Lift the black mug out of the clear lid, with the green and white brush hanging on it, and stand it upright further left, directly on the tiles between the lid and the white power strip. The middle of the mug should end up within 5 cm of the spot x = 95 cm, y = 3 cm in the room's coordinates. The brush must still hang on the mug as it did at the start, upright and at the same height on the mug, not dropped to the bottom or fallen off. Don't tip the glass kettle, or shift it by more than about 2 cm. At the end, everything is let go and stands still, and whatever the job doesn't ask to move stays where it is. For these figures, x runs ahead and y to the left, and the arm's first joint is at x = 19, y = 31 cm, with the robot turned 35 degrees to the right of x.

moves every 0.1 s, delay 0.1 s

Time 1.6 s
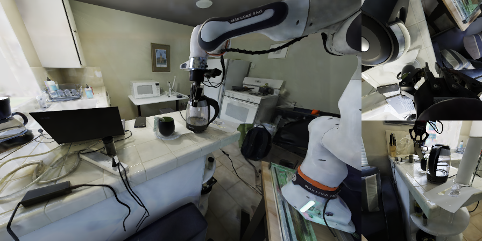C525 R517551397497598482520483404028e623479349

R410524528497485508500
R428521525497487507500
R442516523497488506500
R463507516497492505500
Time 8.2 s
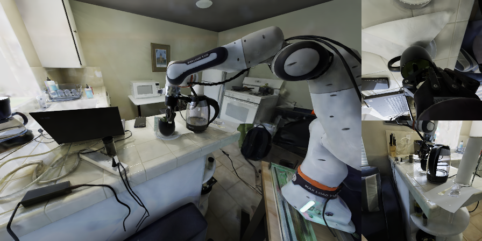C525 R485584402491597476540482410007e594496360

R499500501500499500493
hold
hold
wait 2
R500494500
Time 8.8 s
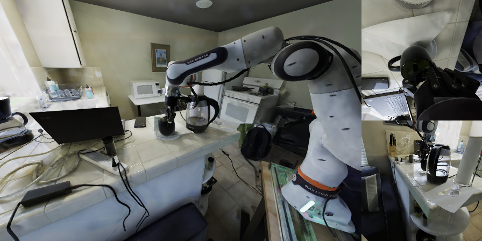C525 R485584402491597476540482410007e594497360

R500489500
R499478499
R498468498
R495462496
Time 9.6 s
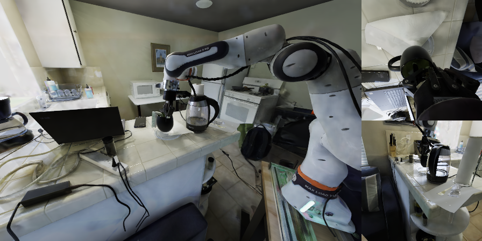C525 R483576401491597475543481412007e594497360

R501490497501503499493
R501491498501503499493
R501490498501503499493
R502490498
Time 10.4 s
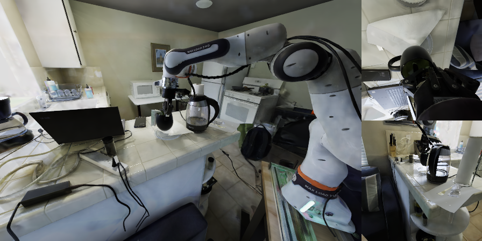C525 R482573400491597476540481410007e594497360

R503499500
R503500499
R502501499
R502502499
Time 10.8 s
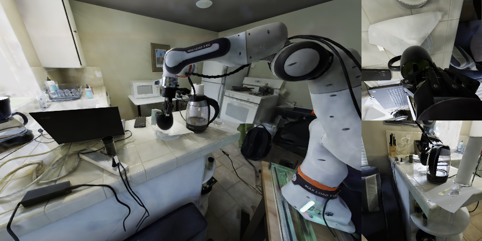C525 R483573400492597477540482410007e594497360

R502502499
R496501493
R490501488
R479500478
R470499472
R468499475
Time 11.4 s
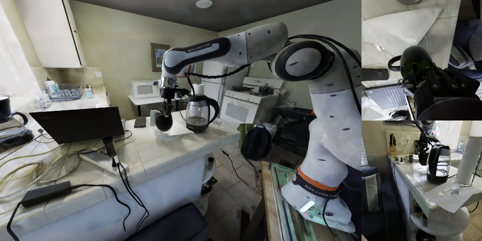C525 R481573396492597475540480411007e594497359

R462500475
R459502476
R457504476
R455506474
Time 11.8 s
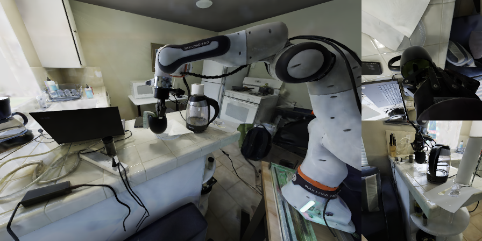C525 R474571386492597476540481410007e591499356

R453508473
R454509474
R459517480
R466523486
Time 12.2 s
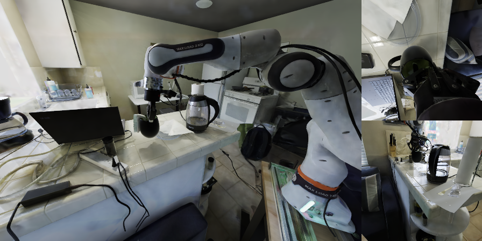C525 R464572376492597476540481410007e584505355

R472526491
R477525495
R479520497
R482517499
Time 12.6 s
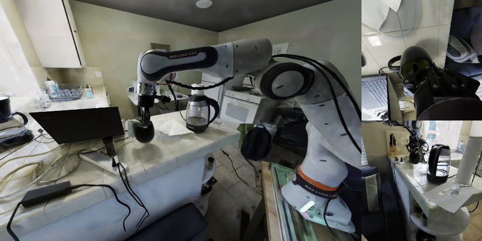C525 R459578371493597475540480411007e580511354

R484515500
R486515501
R486515501
R487516501
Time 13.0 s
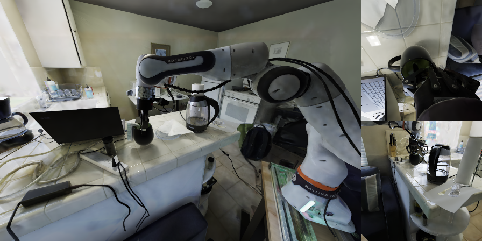C525 R458581371493597475540480411007e578513354

R487517501
R488515501
R489512501
R490509501
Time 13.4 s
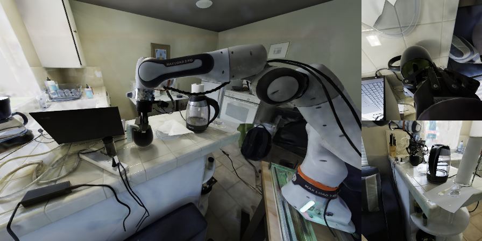C525 R457583371493597475540480411007e578514354

R490507501
R490507501
R491507501
R493505502
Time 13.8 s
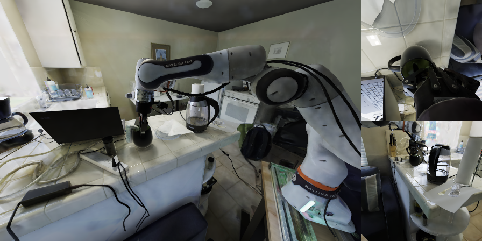C525 R456584371492597476540481410007e577514354

R495503502
R497501502
R499501502
R500501502
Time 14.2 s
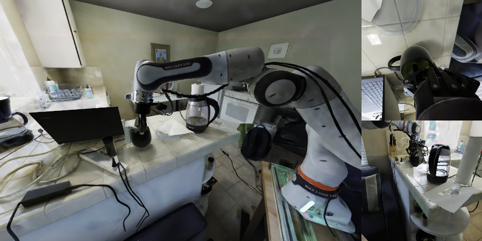C525 R455585370491597476540481410007e576516354

hold
hold
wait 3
R501502500
R501503500
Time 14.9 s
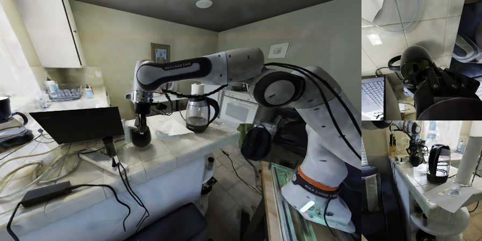C525 R454585371491597477540482410007e576516354

R501505499
R501506500
R501508500
R500500500
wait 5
R501500499500500500521
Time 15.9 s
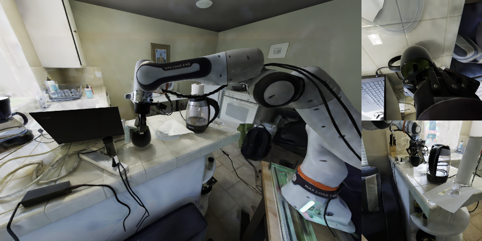C525 R454585371491597477540482410007e576516354

R501500499500500500521
R501500499500500500519
R502502499500500500510
R502502499
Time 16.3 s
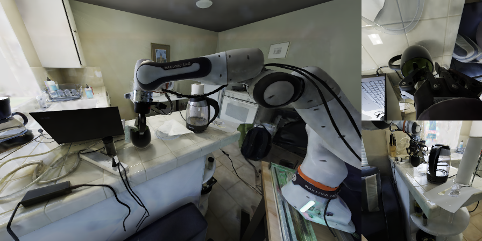C525 R454584371491597477540482410027e576517354

R502502499
R502502499
R502502499
R502502499
R502502500
hold
R501491502
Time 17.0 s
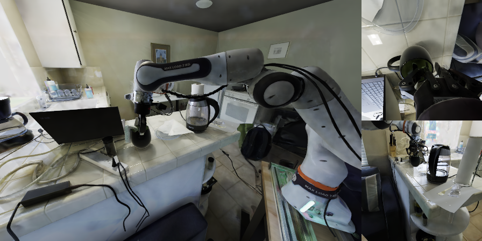C525 R454586371491597477540482410028e576516354

R502482504
R505465507
R507452511
R516442511
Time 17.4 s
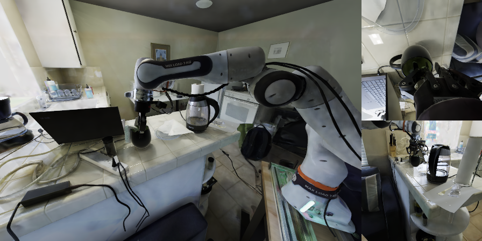C525 R454582372490597477540483410028e577515354

R523439511
R527446509
R528454506
R522471502
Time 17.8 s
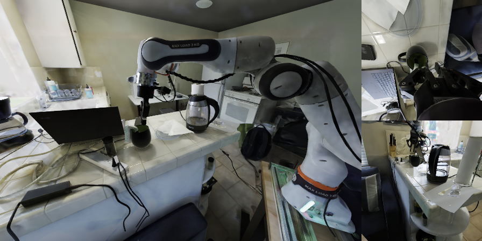C525 R459565375489597478540484410028e580510355

R516486500
R511497499499500497500
R509501499499500497500
R507501499
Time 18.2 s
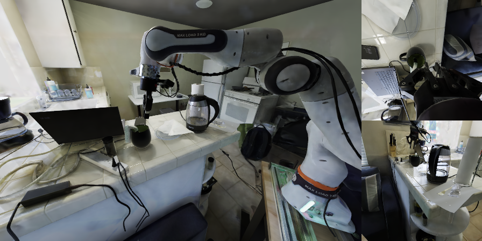C525 R462559375489597478540484410028e583506355

R506500499
R505498500
R503498500
R502497500
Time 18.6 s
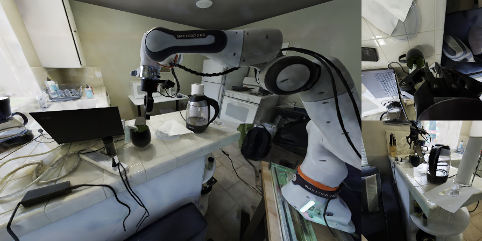C525 R463560375491597477540482410028e583506355

R501498500
hold
hold
hold
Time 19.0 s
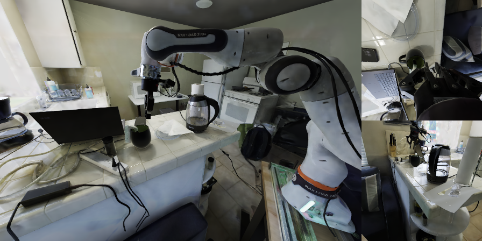C525 R464560376492597477540482410028e583506355

hold
hold
hold
hold
hold
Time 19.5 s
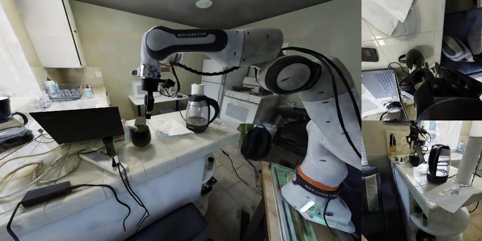C525 R464560375492597477540482410028e583506355

hold
hold
hold
hold
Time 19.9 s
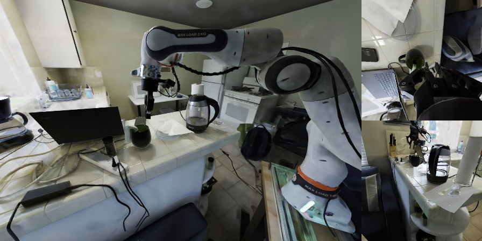C525 R464560375492597477540482410028e583506355

hold
hold
hold
hold
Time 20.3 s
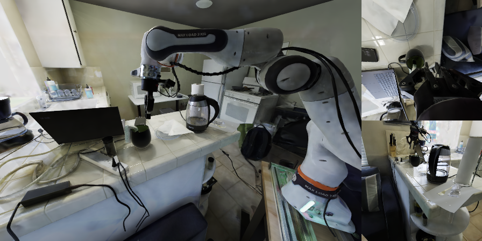C525 R464560375492597477540482410028e583506355

hold
hold
hold
hold
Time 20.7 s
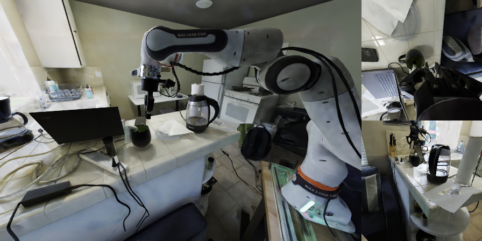C525 R464560375492597477540482410028e583506355

done
